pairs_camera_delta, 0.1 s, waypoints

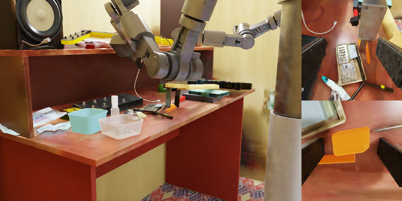R 99 19 1333, -8 99 9, 59 -3 81, 66. L -12 -141 1196, 37 47 80, 88 9 -46, 63. Camera 285, 0 -98 -19

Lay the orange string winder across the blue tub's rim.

R: rotation rx=-0.1 ry=+0.2 rz=+0.0 grip=-62 | L: position x=+3 y=+1 z=+2 rotation rx=-0.4 ry=+0.1 rz=-0.5 grip=+1
